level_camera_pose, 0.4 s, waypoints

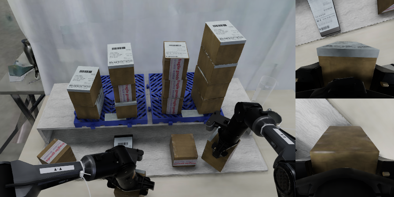R 275 687 432, -7 99 8, -68 1 -73, 80. L -56 713 293, 5 99 10, 97 -3 -23, 78. Camera 828, 0 71 71, 100 0 0
R569672358493599508432501427080 L486678323505599510597497477078

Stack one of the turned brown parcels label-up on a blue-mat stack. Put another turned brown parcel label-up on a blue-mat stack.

R565632355483580557430531435060 L484650328542583536588473460060
